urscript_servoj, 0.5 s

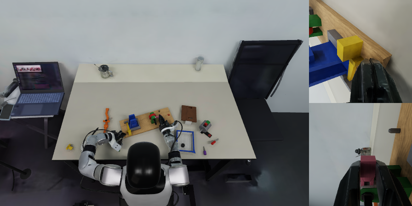R joints -26 -3 -3 27 91 18 8, 410 -78 68, 94 34 -1, -1 -2 -100, 15. L joints -30 55 -22 26 51 -57 -15, 304 143 24, 42 -65 -63, -33 54 -78, 0. Camera -180 -18 1068, 57 -2 -82, 0 -100 2
servoj([-0.4563, -0.0460, -0.0586, 0.4634, 1.5847, 0.3099, 0.1336]) # right
rq_move(207) # right
servoj([-0.5180, 0.9523, -0.3829, 0.4600, 0.8908, -0.9942, -0.2576]) # left
rq_move(255) # left

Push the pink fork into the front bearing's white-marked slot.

servoj([-0.4264, 0.0137, -0.0264, 0.4174, 1.5472, 0.2639, 0.1229]) # right
rq_move(255) # right
servoj([-0.5136, 0.9533, -0.3994, 0.4778, 0.9001, -1.0026, -0.2630]) # left
